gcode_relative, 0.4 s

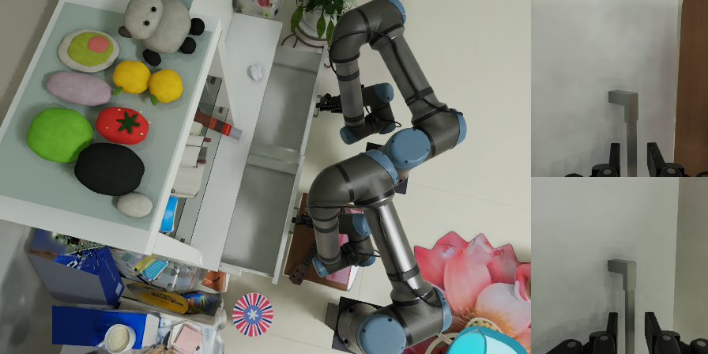R 265 -563 188, 71 0 -71, -71 0 -71, 26. L 260 -49 187, 70 0 -71, -71 0 -70, 26. Camera 331 201 1658, 6 -26 -96, -97 -23 0

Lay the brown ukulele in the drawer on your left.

T1 G91 G1 X-14.7 Y0.6 Z14.2 A0.1 B0.2 C0.0 S65.9
T2 G91 G1 X-14.8 Y0.5 Z14.3 A-0.3 B-0.5 C0.1 S56.2
